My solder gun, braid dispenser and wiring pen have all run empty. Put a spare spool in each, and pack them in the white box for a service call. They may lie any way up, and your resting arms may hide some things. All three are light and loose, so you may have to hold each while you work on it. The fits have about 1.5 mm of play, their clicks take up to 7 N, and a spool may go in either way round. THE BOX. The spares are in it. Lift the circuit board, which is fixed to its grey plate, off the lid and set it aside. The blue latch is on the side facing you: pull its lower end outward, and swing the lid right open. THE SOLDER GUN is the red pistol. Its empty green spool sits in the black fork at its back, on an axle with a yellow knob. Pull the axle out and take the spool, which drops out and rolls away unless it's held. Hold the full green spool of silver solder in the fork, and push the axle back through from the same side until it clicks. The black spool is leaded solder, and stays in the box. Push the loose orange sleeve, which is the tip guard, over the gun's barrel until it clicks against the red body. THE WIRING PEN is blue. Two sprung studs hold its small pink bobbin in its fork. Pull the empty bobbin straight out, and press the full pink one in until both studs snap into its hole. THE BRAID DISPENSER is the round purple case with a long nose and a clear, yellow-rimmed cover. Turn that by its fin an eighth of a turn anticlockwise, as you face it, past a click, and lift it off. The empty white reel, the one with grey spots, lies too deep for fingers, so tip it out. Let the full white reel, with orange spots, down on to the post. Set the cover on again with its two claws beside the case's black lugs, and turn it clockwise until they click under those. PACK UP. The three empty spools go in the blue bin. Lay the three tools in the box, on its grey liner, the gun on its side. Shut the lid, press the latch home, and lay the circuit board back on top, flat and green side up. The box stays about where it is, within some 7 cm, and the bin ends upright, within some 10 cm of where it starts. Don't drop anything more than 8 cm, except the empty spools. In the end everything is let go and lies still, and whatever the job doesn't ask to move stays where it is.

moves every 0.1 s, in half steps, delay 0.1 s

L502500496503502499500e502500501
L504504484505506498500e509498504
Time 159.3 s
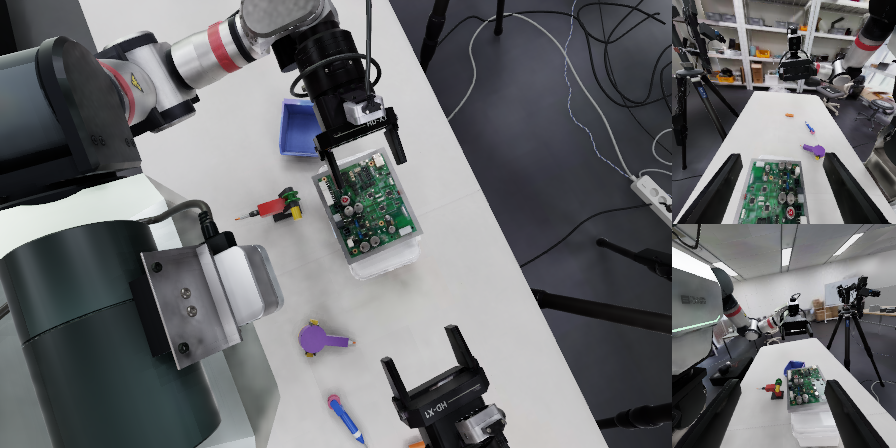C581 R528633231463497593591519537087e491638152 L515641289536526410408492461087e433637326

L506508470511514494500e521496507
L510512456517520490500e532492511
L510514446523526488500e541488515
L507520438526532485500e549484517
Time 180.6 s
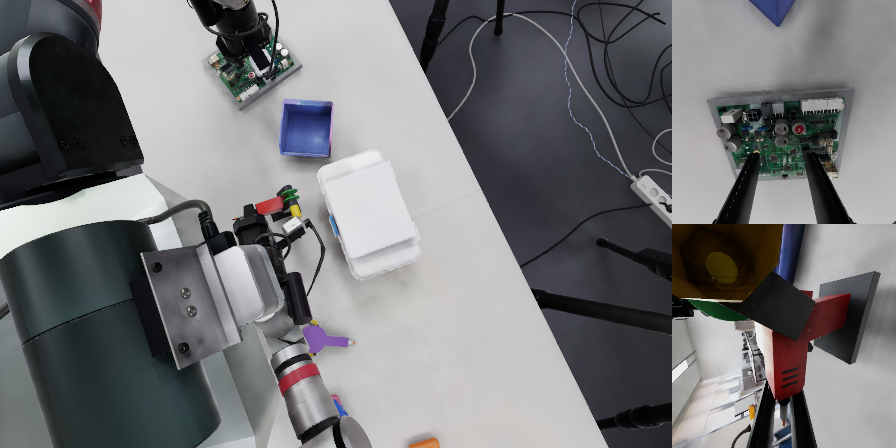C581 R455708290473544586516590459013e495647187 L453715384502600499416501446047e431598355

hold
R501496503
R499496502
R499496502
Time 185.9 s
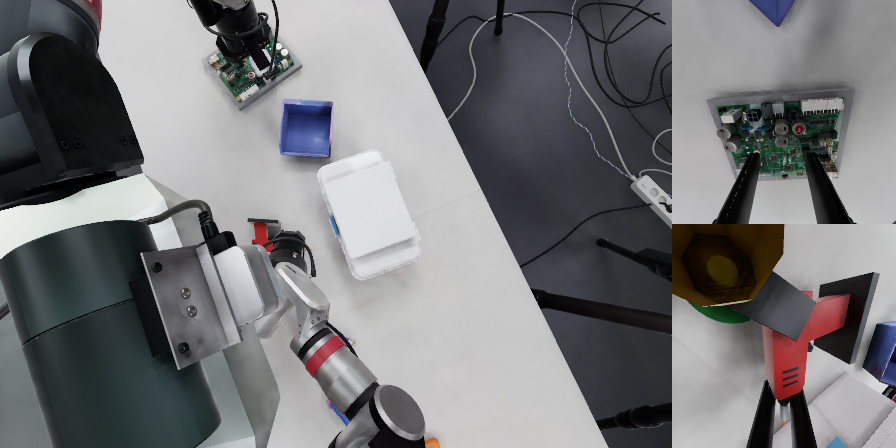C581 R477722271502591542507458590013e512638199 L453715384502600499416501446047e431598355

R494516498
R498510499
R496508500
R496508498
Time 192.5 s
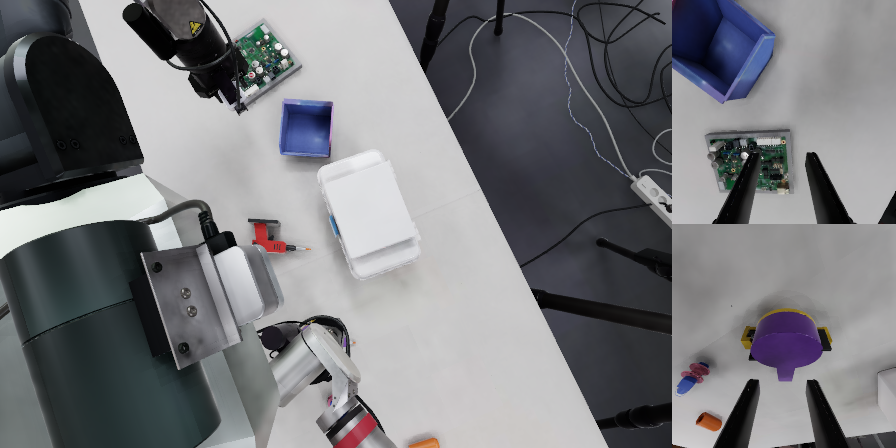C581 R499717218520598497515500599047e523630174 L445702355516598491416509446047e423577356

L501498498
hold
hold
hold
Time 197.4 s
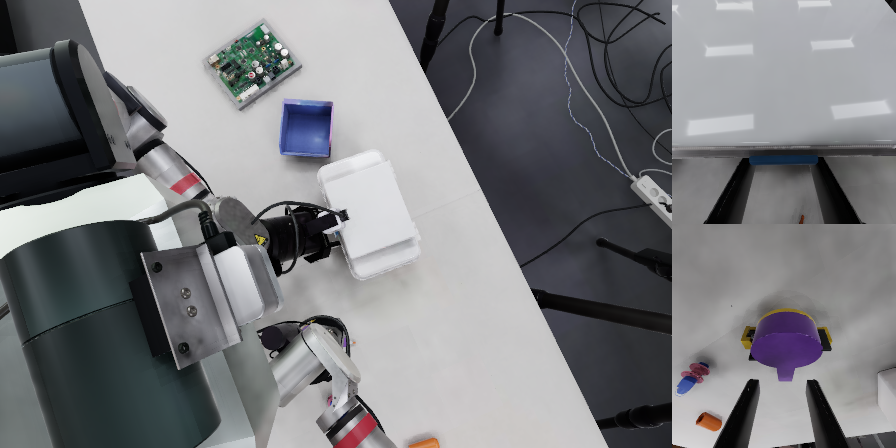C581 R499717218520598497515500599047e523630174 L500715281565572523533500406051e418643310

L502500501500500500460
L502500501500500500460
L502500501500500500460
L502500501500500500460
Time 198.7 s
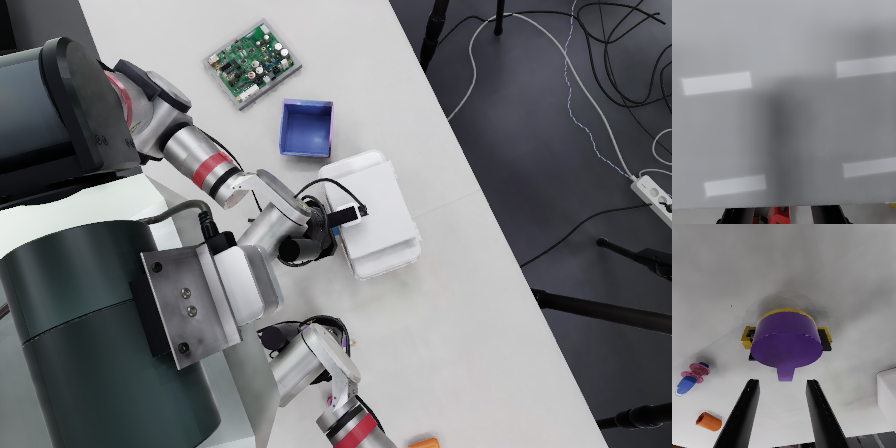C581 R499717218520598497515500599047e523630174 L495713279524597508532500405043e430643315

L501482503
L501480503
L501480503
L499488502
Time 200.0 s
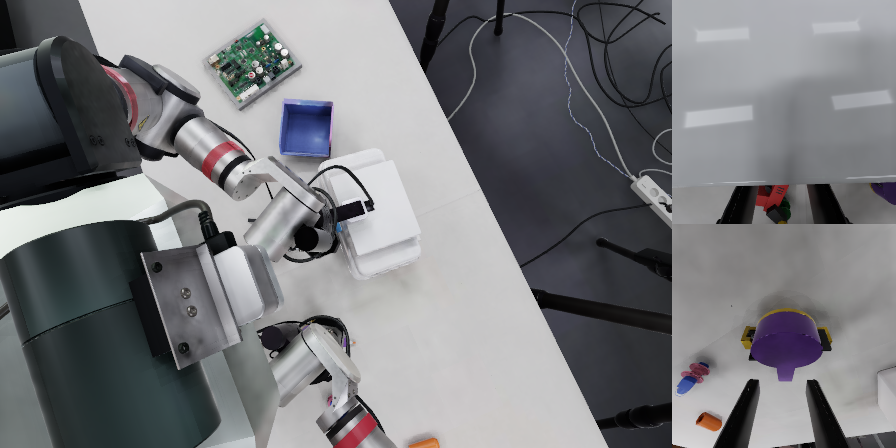C581 R499717218520598497515500599047e523630174 L495703279520598507532500405043e434642317

L506478500
L509480499
L511476500499500502500
L513470501
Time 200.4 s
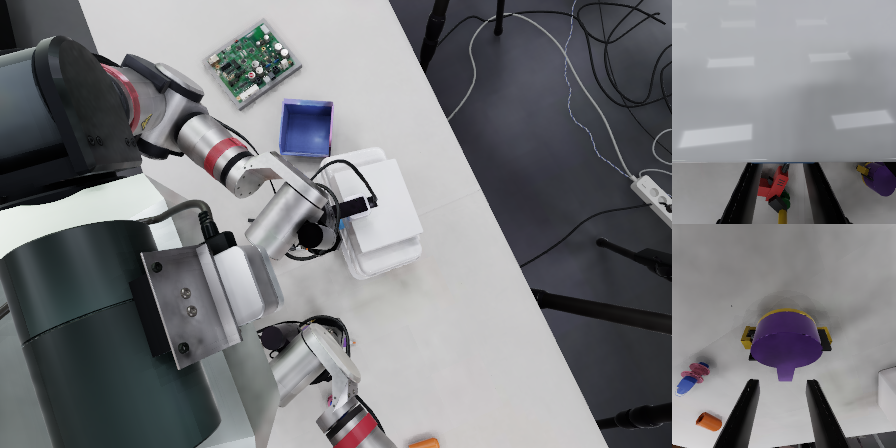C581 R499717218520598497515500599047e523630174 L496699280519598507533501406043e435642317

L514470502e527492514
L513472501497500501500e528490516
L512472503
L510478502
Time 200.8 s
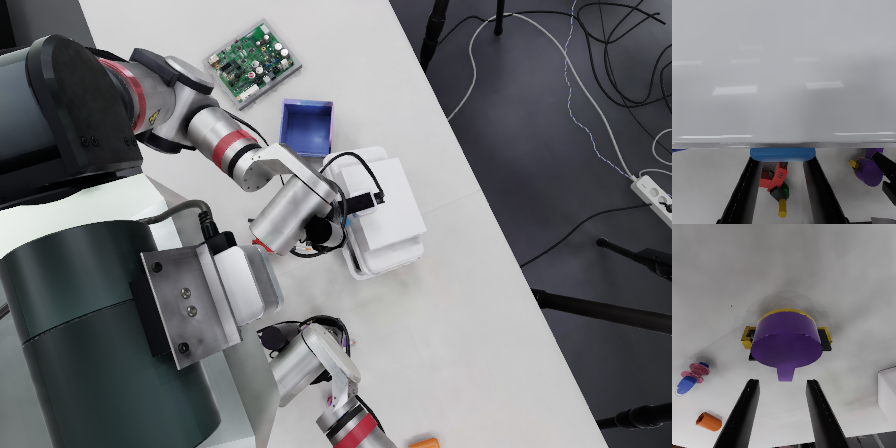C581 R499717218520598497515500599047e523630174 L498692280517598506533500405043e441640319

L512480503
L516476504499500502500e532488516
L518474503e540484519
L520474504
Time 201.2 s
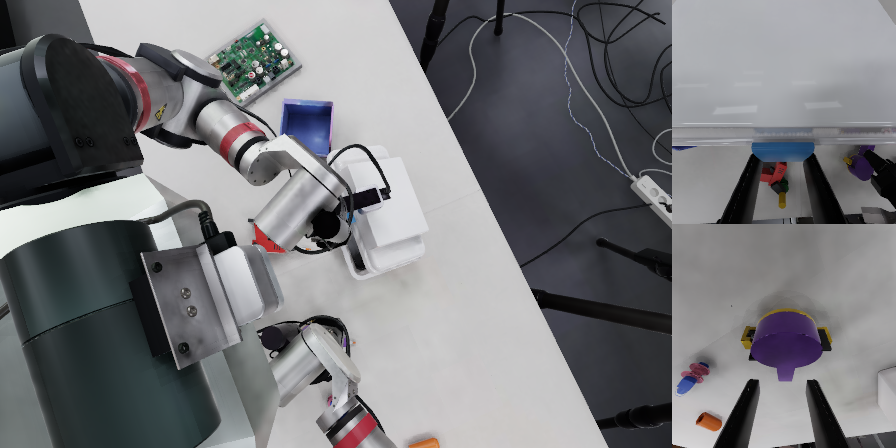C581 R499717218520598497515500599047e523630174 L501688281516599506533500406043e445639321

L516474503499500502500
L516474504
L514480504e535476526
L516482504e541468532
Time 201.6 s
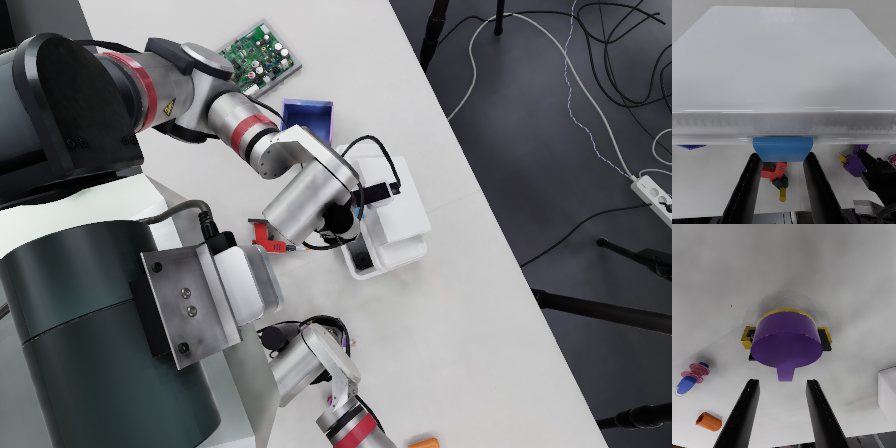C581 R499717218520598497515500599047e523630174 L503683282514599505534500406043e450637323

L519480506500502500500
L522478505
L522478505499500502500e537470520
L522478505e541462526
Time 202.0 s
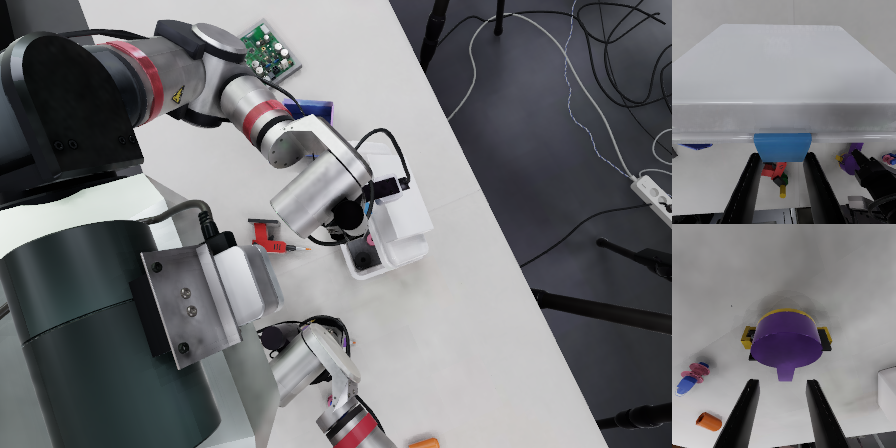C581 R499717218520598497515500599047e523630174 L507679283513599505533500406043e457632327

L523478508500500500500
L516486504
L517486505499500502500e527470518
L521484507e534460521
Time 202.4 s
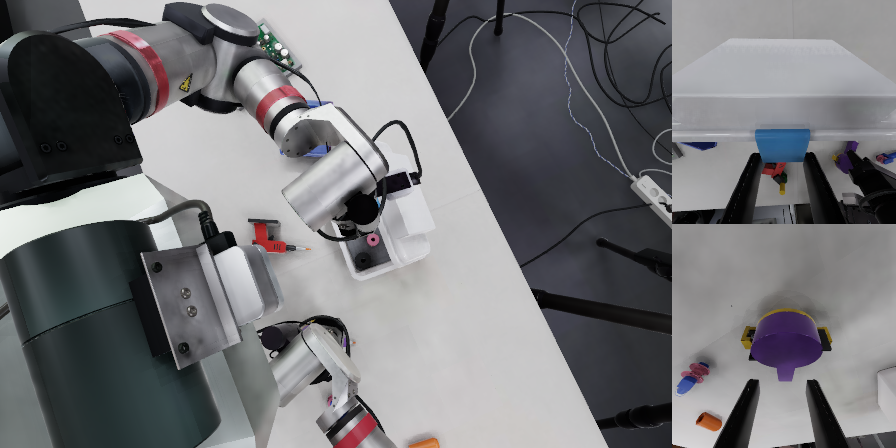C581 R499717218520598497515500599047e523630174 L510676284512599504533500406043e463626330

L528480510
L525484508499500502500
L525484508e529462514
L525482508e532454518
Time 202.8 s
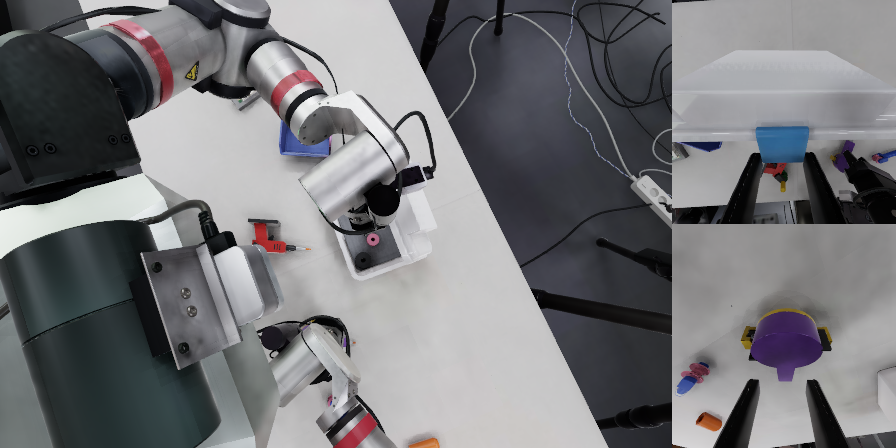C581 R499717218520598497515500599047e523630174 L514673286511599504532500405043e467621332

L519486506
L519490506499500502500
L523490508e523466508
L528488510e526458511
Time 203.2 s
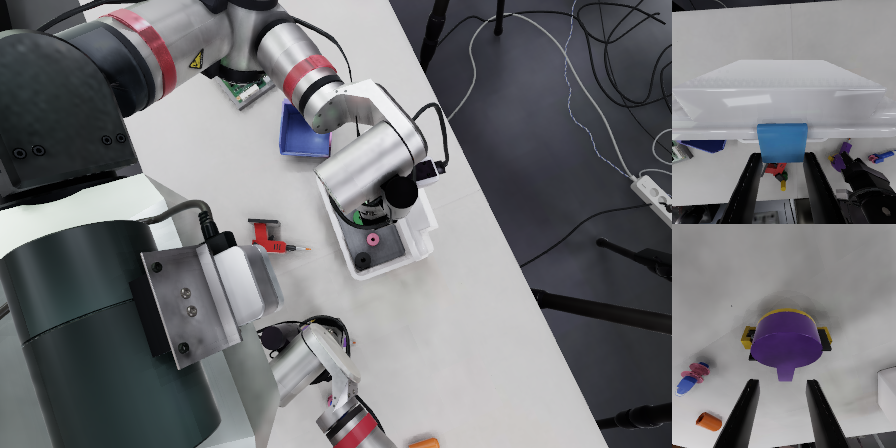C581 R499717218520598497515500599047e523630174 L519670287509600503532500405043e472614335

L528488510499498502500
L527488509
L527488507
L518492503e516472503
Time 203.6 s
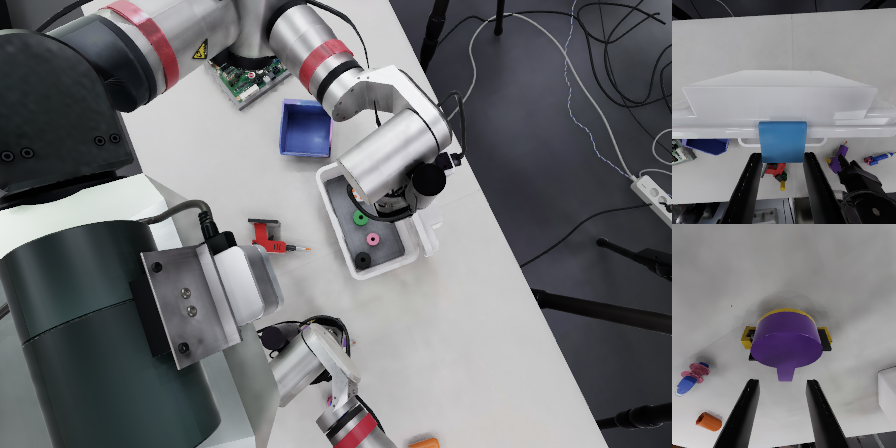C581 R499717218520598497515500599047e523630174 L524667289508600503533500406043e476608335

L520494504499500502500e517468505
L527494509
L528492510
L527494509499500502500
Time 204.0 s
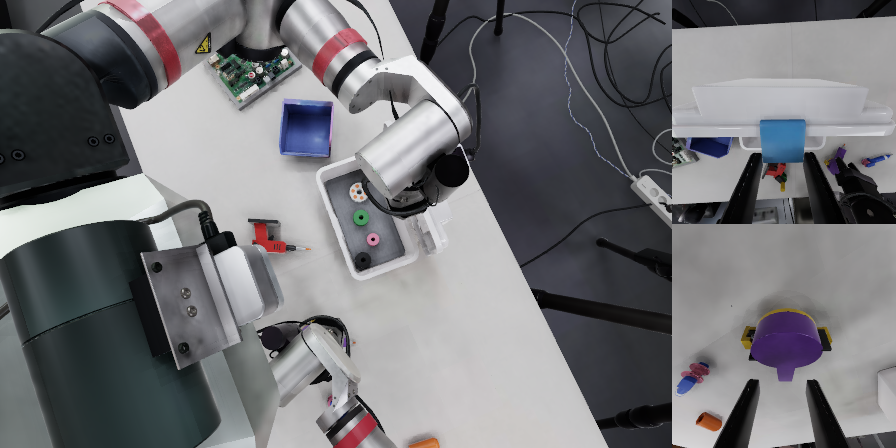C581 R499717218520598497515500599047e523630174 L529666291507600503533501405043e479604335

L529494508
L529494508499500502500e518478494
L520494504e514478497
L522496505
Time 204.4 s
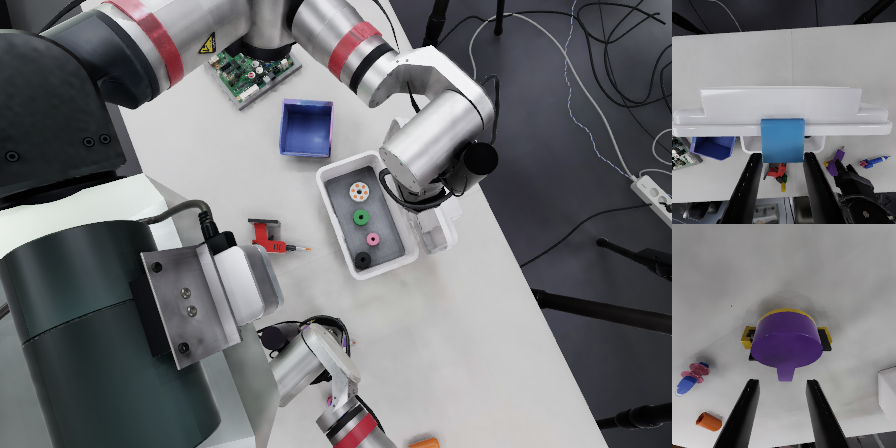C581 R499717218520598497515500599047e523630174 L533665292505600503532501405043e482602334

L526500506497500501500
L527500507
L527500507
L529500508499498502500
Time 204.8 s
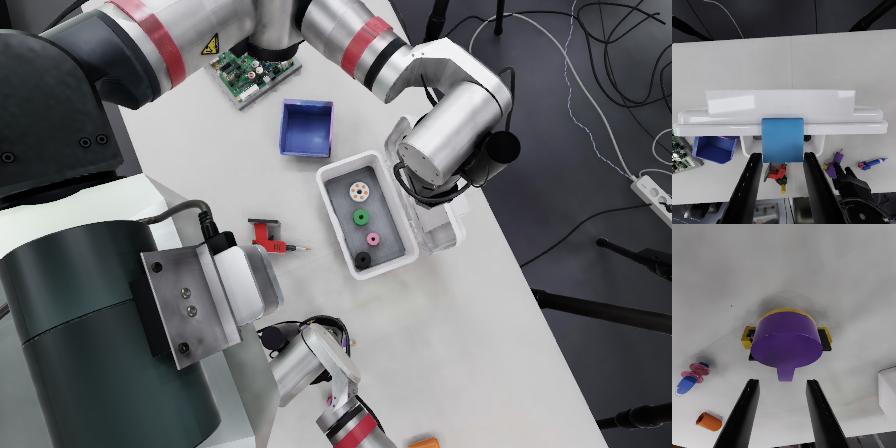C581 R499717218520598497515500599047e523630174 L538665294505600502532500405043e484601332

L529500508
L522498505
L520500504
L526504505499500502500
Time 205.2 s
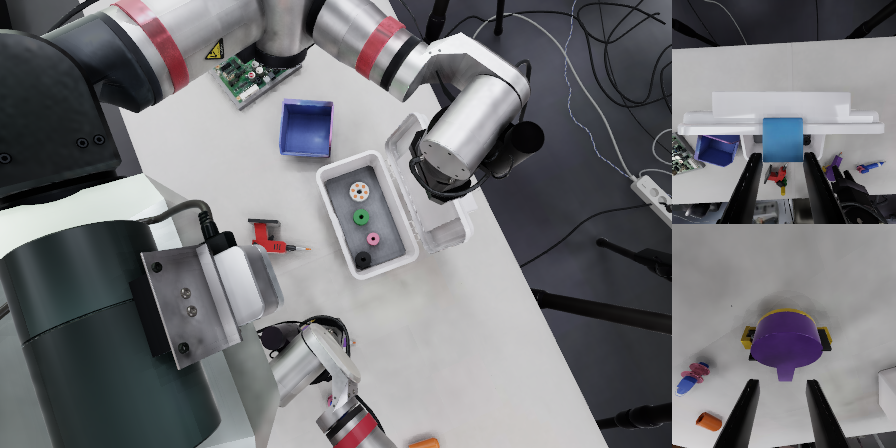C581 R499717218520598497515500599047e523630174 L543666296503600502533501406043e487600329

L530504506
L528504505
L524504504497500501500
L522506505
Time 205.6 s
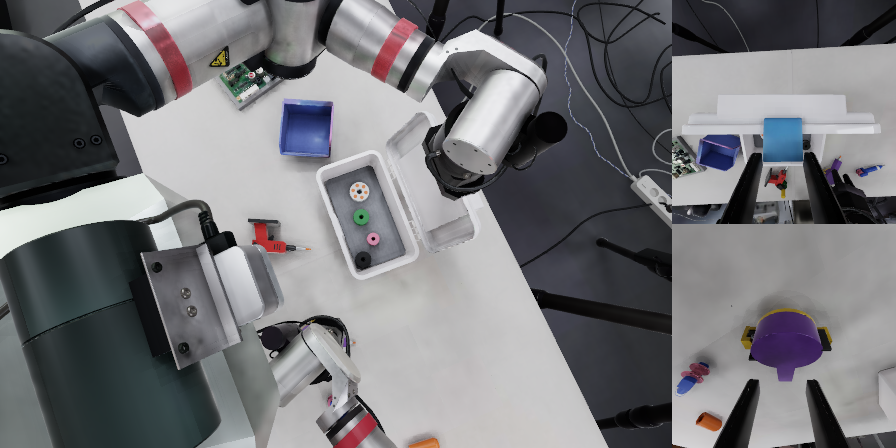C581 R499717218520598497515500599047e523630174 L548667298502600501533501405043e489600326

L520504504
L513502501
L507500499500500500516
L503500497500500500516
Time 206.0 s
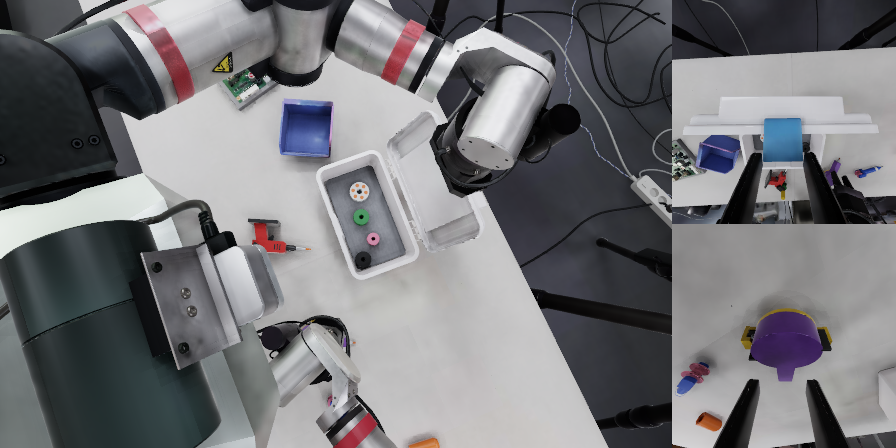C581 R499717218520598497515500599047e523630174 L551667299501600501533500405046e491599324

L501500498500500500509
L501500498
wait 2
L500492500
L500482500
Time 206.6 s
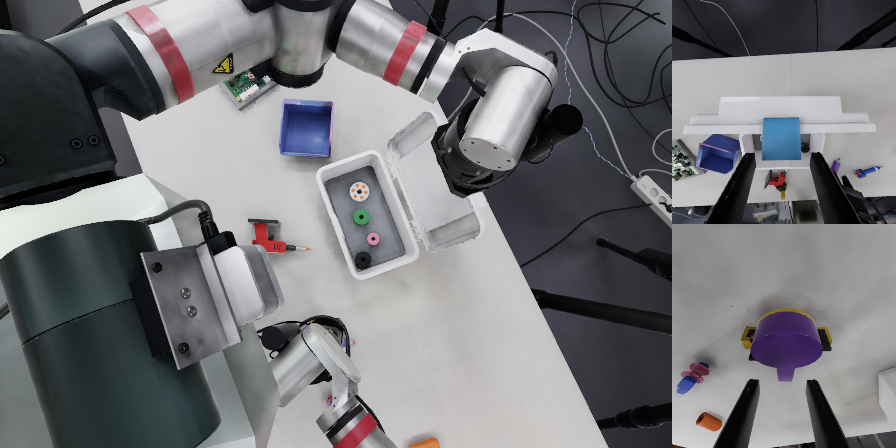C581 R499717218520598497515500599047e523630174 L551667298501600501532500405058e491599323

L502476501
L502476501
L502478501
L502478501
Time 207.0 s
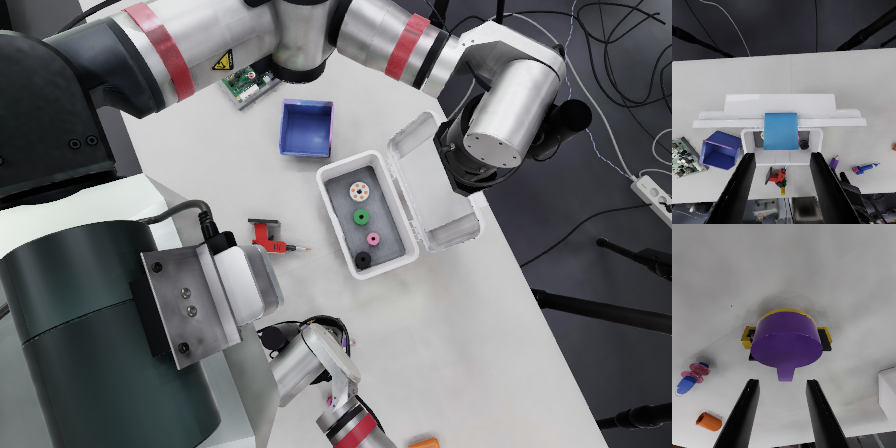C581 R499717218520598497515500599047e523630174 L551663298501600501532500405058e491597324

L502476501
L502476501
L502484501e502482505
L502494501e501486503
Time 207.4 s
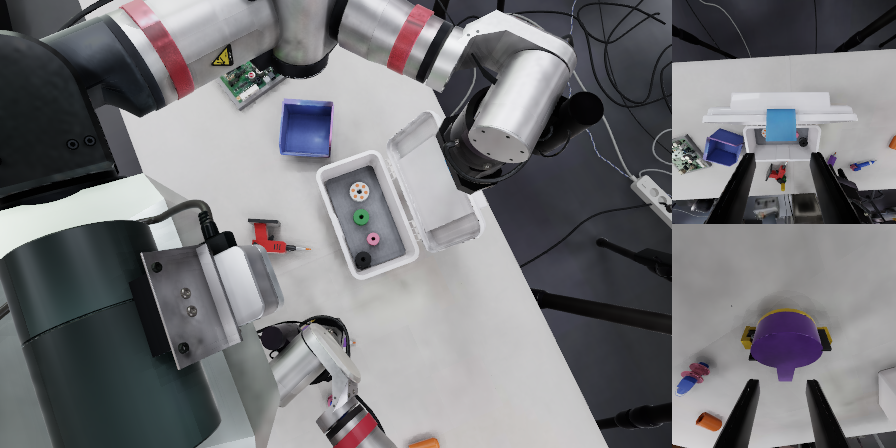C581 R499717218520598497515500599047e523630174 L551659298501600500533500405058e492595324

hold
hold
hold
R503496488499508502500e500496485
R507484457500528504500e494488448
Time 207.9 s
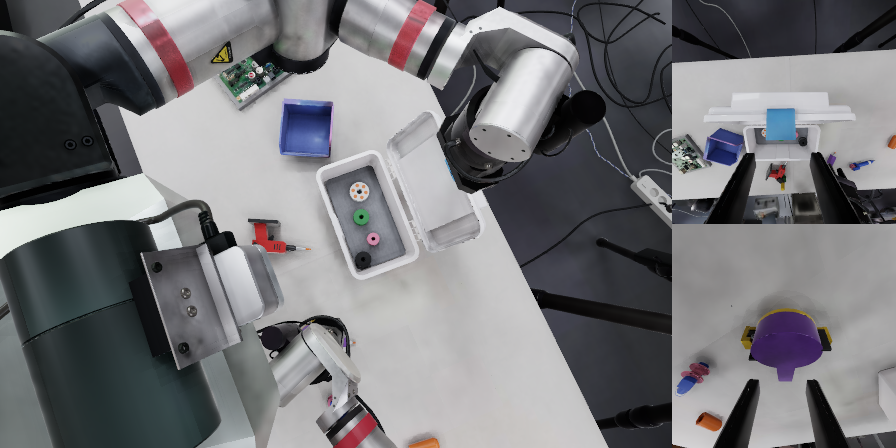C581 R499716218519598496517500599047e522629170 L551659298501600501532500405058e492594325

R514468421500548504500e487474408
R517456403499554502500e482462393
R519454410498548499500e481456405
R515468439498530499500e485466437
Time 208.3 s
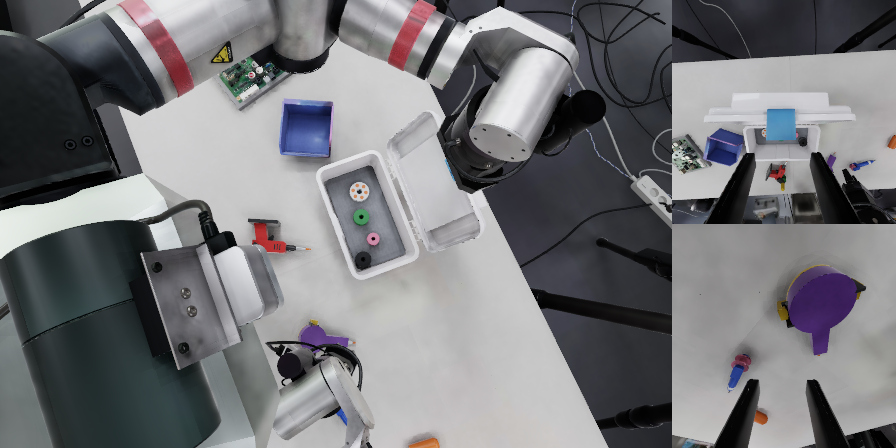C581 R503708200515598490551501586047e520624156 L551658298501600501532500405058e492594325

R506486474498512499500e493486475
R500496494
hold
hold
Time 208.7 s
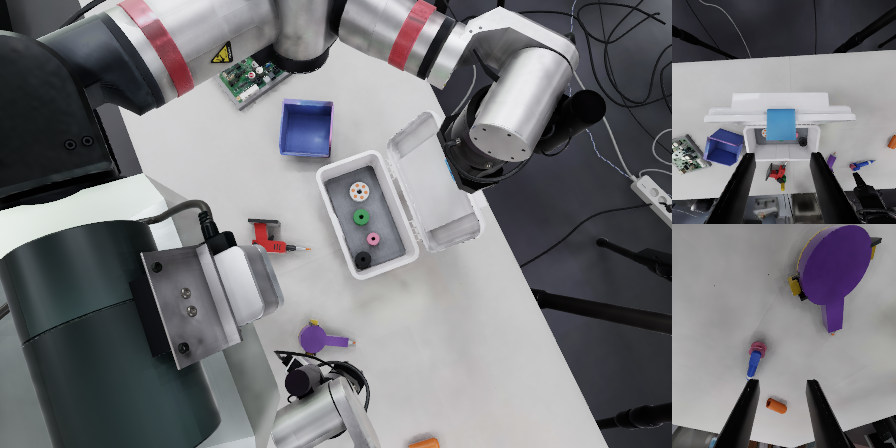C581 R504707197515598489555501583047e517620148 L551658298501600501532500405058e492594325

hold
R507516473501514498500e490494483
R523546410496544494500e472476449
R533562349491562490500e461462429
R524546362491548492500e468464443
R509518432495518496500e485482474
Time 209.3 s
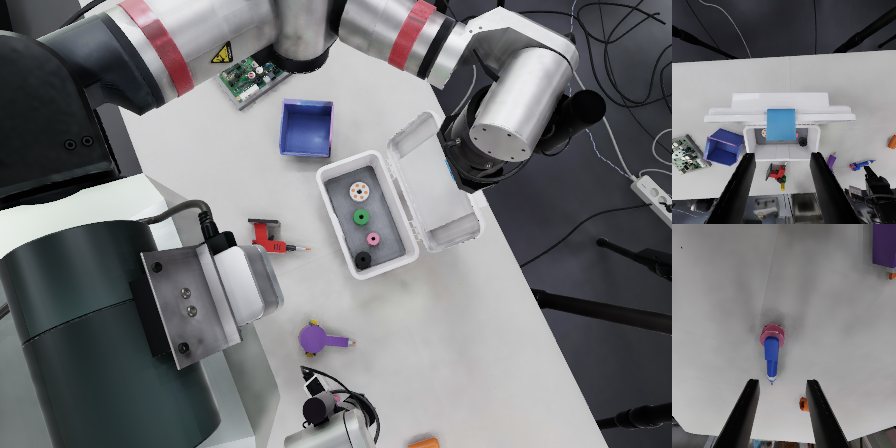C581 R508716174515597480580500560047e513616140 L551658298501600501532500405058e492594325

R503504488
hold
hold
hold
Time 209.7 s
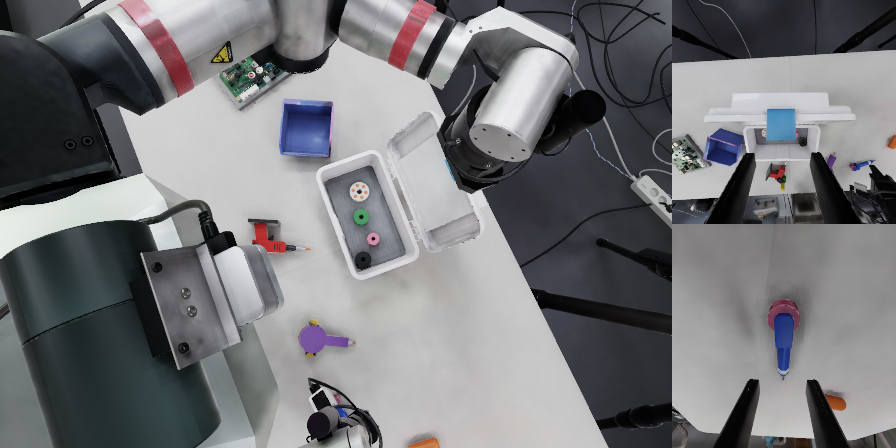C581 R509717173515597480581500559047e512615138 L551658298501600501532500405058e492594325

R500510500498500499483
R500520500496500500483
R500524500497500501490
R505524498
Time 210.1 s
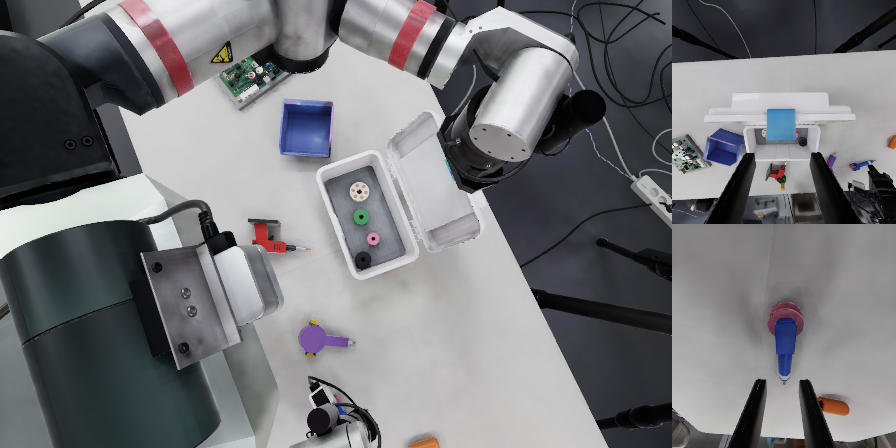C581 R508720172515596478581501559031e511617139 L551658298501600501532500405058e492594325

R505514498
R505514498
R505518498
R503514499
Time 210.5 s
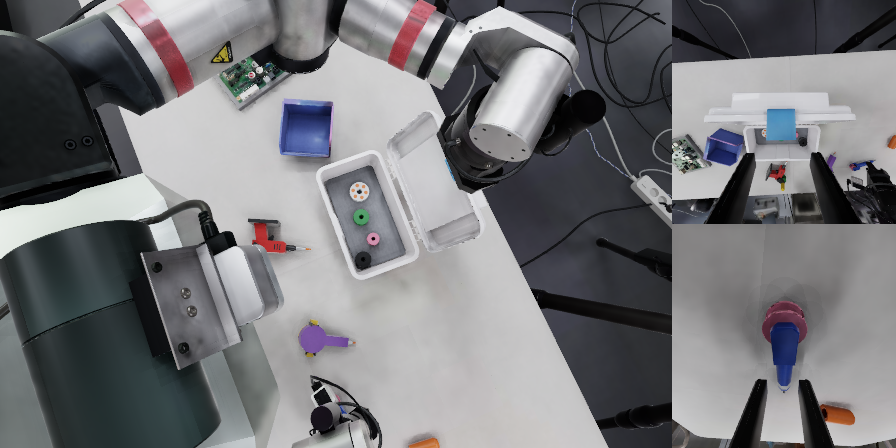C581 R509724171515596478581501559031e511619140 L551658298501600501532500405058e492594325

R503512499
R503512499
R502506501500500500470
R499502502500500500470
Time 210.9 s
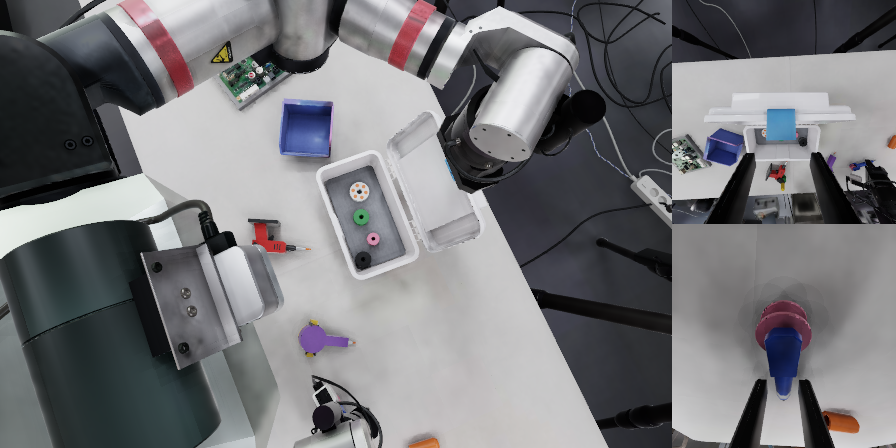C581 R510726171515596478581501559017e510620141 L551658298501600501532500405058e492594325

R500500500501500498484
R501500503501500498486
R502500501500500500486
R501500503500500500486
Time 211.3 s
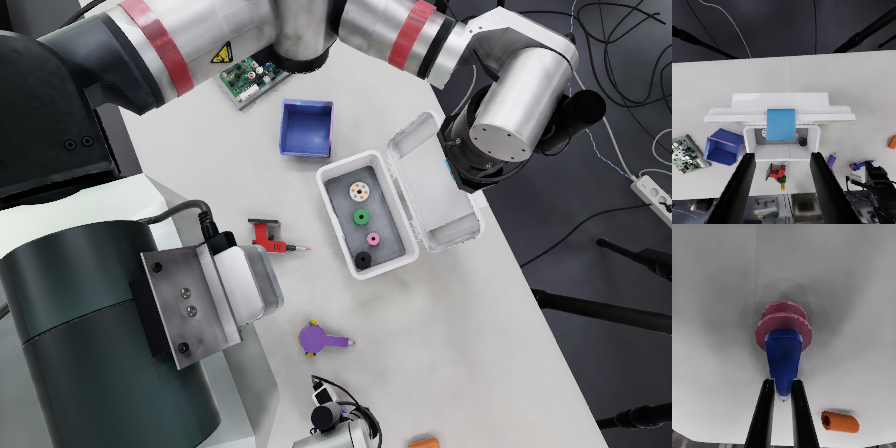C581 R509726171515596478581500558015e510619141 L551658298501600501532500405058e492594325

R502490501
R502480501
R503476499
R502476501
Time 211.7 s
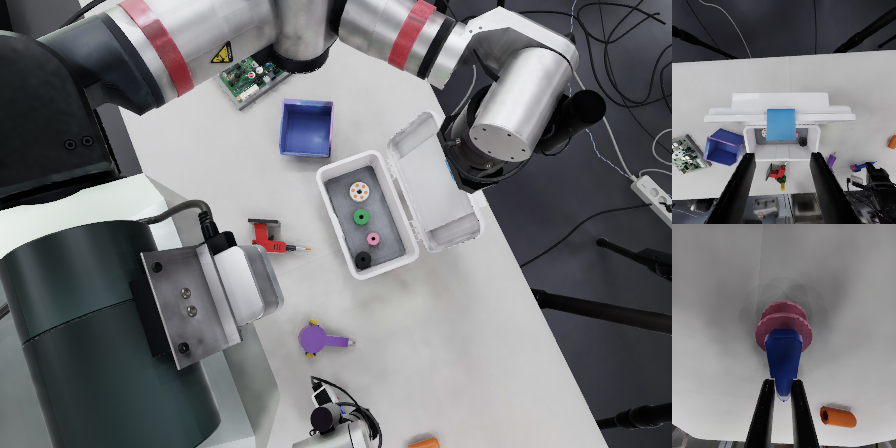C581 R509723171515596478581500559015e511618140 L551658298501600501532500405058e492594325

R502476501
R503474499
R503484499
R503496499
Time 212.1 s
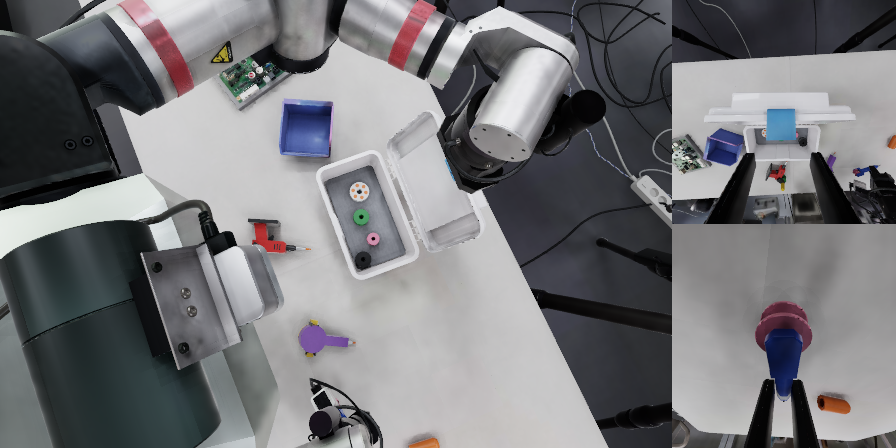C581 R509718171515596478581500559015e512616139 L551658298501600501532500405058e492594325

hold
hold
R486502512505502504490e496500498
R446504545518510519490e483508495
R394502592535522536490e462516488
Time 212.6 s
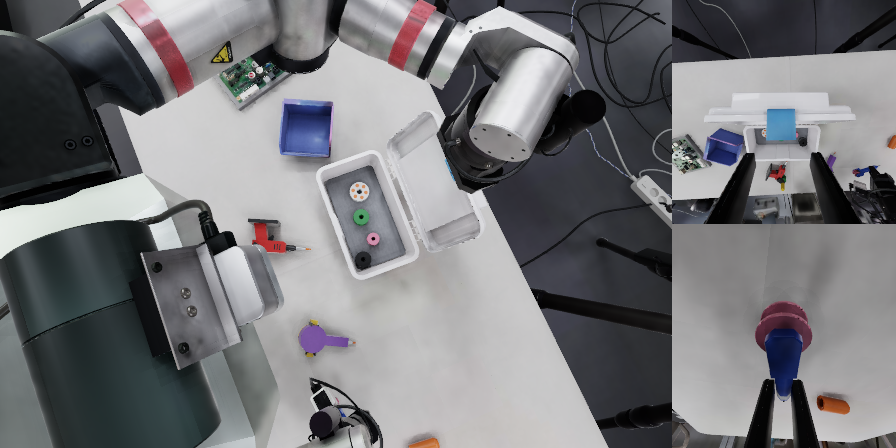C581 R507719174512598482582501557015e510616138 L551658298501600501532500405058e492594325

R366486632550532545490e442524484
R365458664564542549490e426522480
R392426678568552549490e414516477
R437398675569558542490e407510478
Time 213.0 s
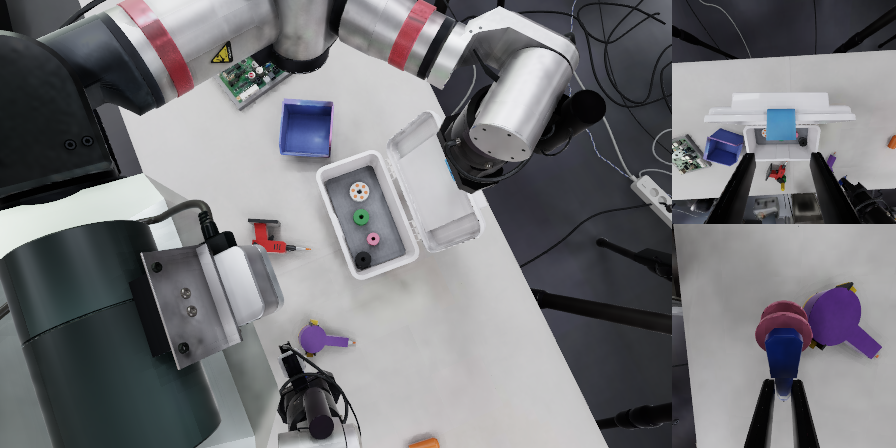C581 R481713204480595523592511536015e498620135 L551658298501600501532500405058e492594325

R488382651567564531490e405500479
R532382615560564523490e408490481
R555398575546556515490e421488486
R558420542532546507490e441486490
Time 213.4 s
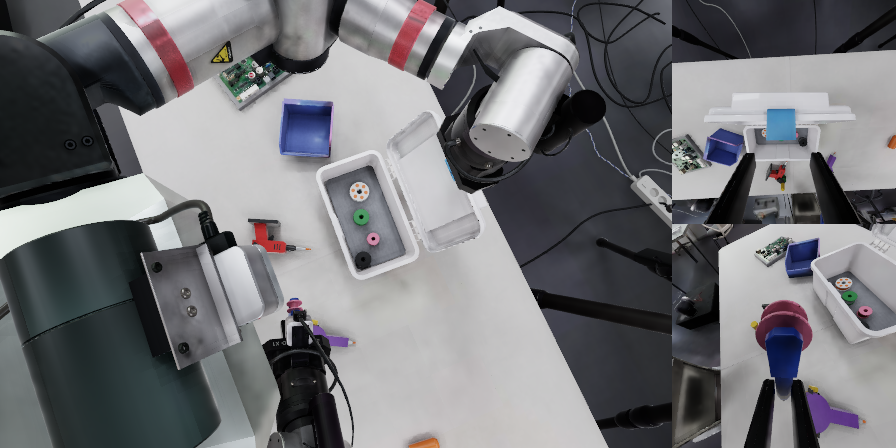C581 R483686235487565575597524497015e479620131 L551658298501600501532500405058e492594325

R538452518518528503490e464488493
R516484504508510501490e486496498
R504496502
hold
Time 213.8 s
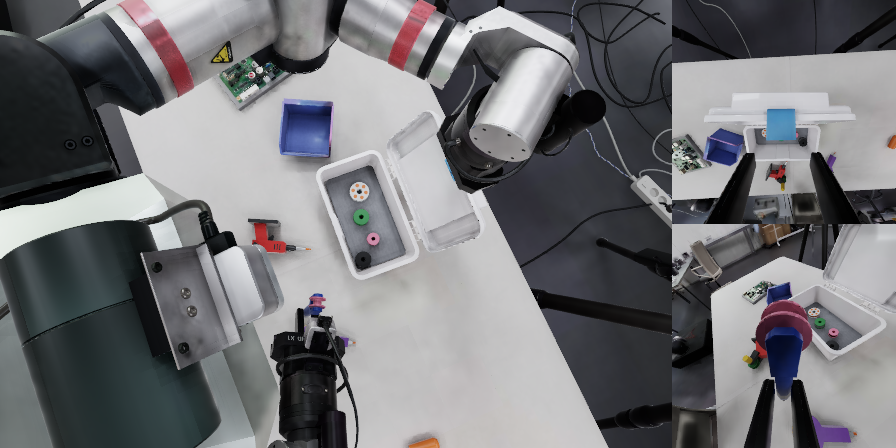C581 R488680237495558582596525487015e473618130 L551658298501600501532500405058e492594325

hold
hold
L485502489493496506500e497504503
L452504460477486518500e489514511
L413500428462476534500e480524517
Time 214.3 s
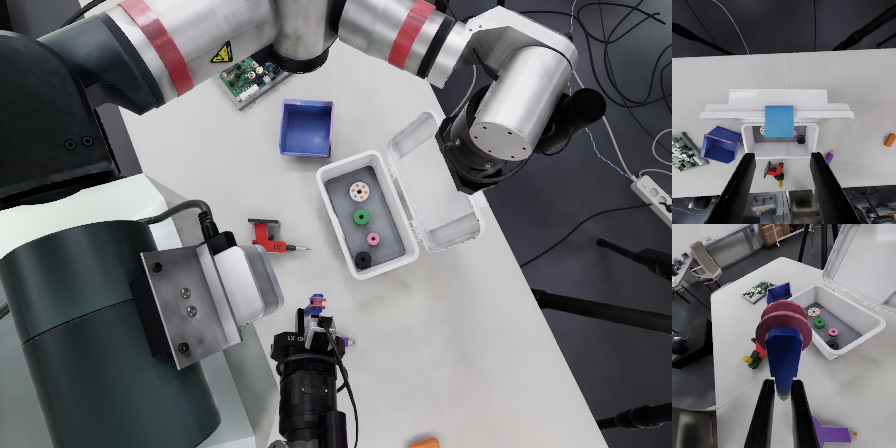C581 R488680237495558582596526487015e473618130 L547659295496600493537495407058e491595326

L391488415453472545500e473532523
L390470421452476547500e470532524
L406462439461482542500e472528521
L441470464476488527500e482518512
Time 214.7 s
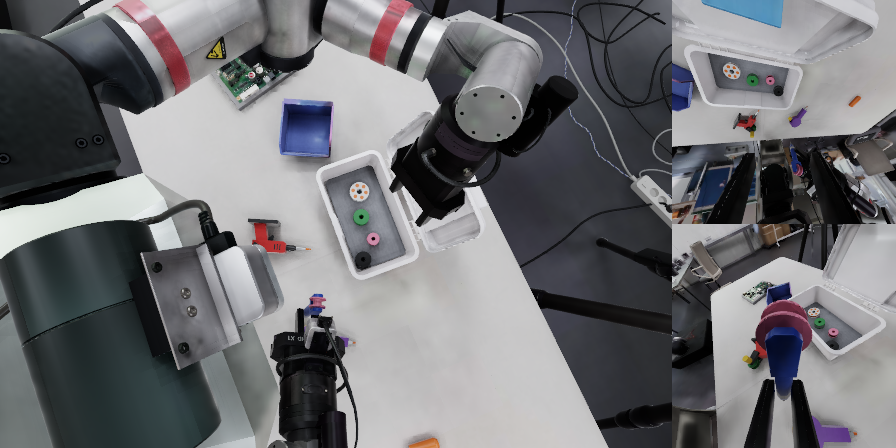C581 R488680237495558582596526487015e473618130 L527654279472588462555483418058e487600329

L478488486492496509500e491508505
L494498498
hold
hold
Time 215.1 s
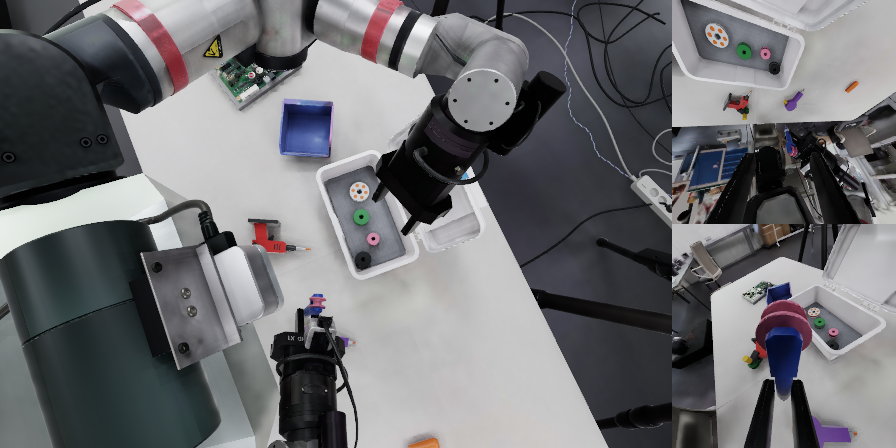C581 R488680237495558582596526487016e473618130 L522651276466583455559482422058e484603330

hold
L492506494496498505500e496508498
L474520478484492517500e489528495
L451534457472486531500e478554491
L434542441460478544500e462576486
L423540430451472555500e448590480
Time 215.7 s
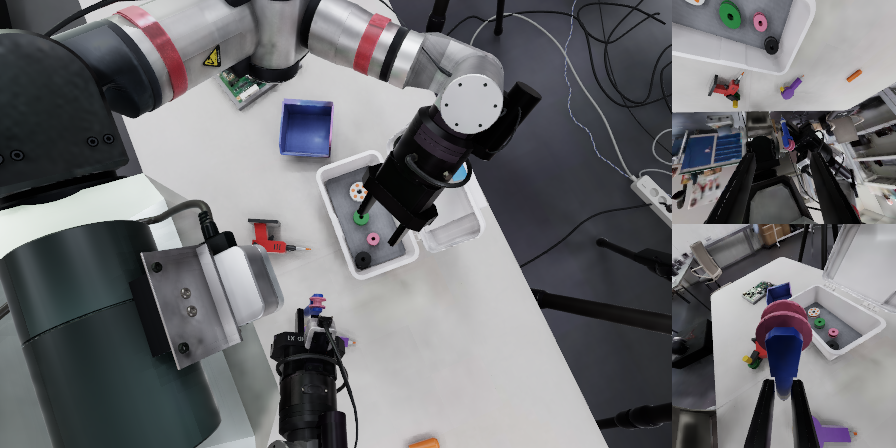C581 R488680237495558582596526487016e473618130 L513657268456565437570481431058e479612329

L423534426446464562500e435596475
L430526429442458565500e420596468
L441518438442456565500e412588463
L456514451447456562500e411576458
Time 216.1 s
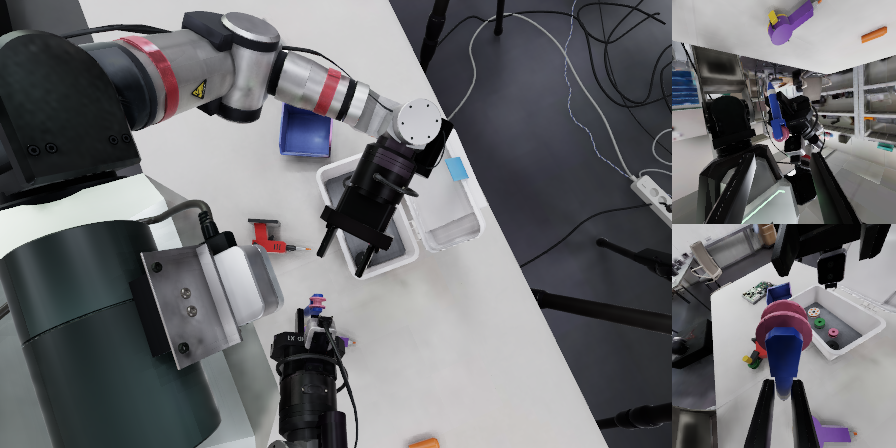C581 R488680237495558582596526487016e473618130 L499662254461511409592496461058e465630323

L467514464454458557500e414562457
L477514477462462549500e422546463
L486512487471470538500e439532470
L493508495482480523500e462518482
